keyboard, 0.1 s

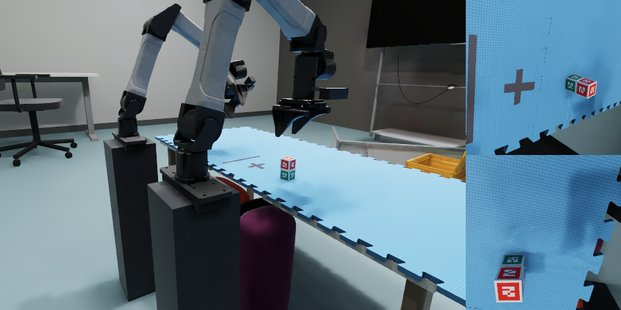R 148 147 786, -2 100 -1, -73 -3 -69, 71. L 11 118 1041, 47 72 -52, 51 -70 -51, 70. Camera 312, 0 27 96, 100 -1 0

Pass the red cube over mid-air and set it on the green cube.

esc
